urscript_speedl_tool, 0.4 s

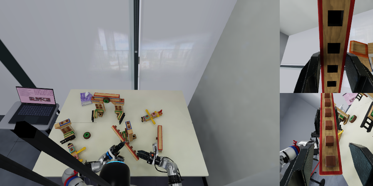R 14 848 293, -94 -10 33, 11 83 55, 48. L -75 820 347, 75 -42 52, 9 83 54, 31. Camera 1000, 2 73 68, 100 -2 0

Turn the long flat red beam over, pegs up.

speedl(in_tool([-0.001, 0.001, 0.001, 0.00, 0.00, 0.00]), a=5) # right
rq_move(102) # right
speedl(in_tool([0.000, 0.000, 0.000, 0.00, 0.00, 0.00]), a=5) # left
rq_move(255) # left
